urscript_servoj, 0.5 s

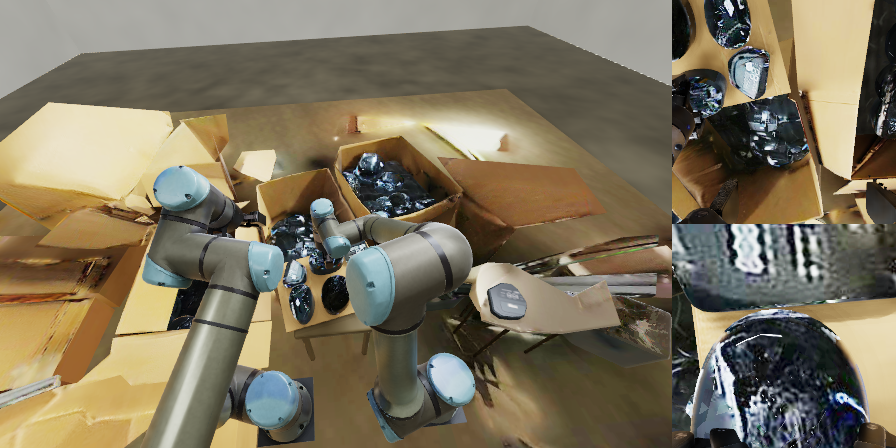R joints 107 -70 110 -130 -90 -81, 484 63 396, 0 0 -100, -99 -15 0, 62. L joints 73 -126 112 -104 -82 -14, 377 281 763, 49 -1 -87, 1 100 0, 87. Camera -123 53 1306, 66 -4 -75, -9 -100 -3
servoj([1.8597, -1.2300, 1.9145, -2.2667, -1.5691, -1.4172]) # right
rq_move(74) # right
servoj([1.2723, -2.2041, 1.9545, -1.8195, -1.4382, -0.2473]) # left
rq_move(2) # left

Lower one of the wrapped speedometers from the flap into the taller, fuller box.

servoj([1.8598, -1.2701, 1.8875, -2.2000, -1.5702, -1.4169]) # right
rq_move(206) # right
rq_move(0) # left
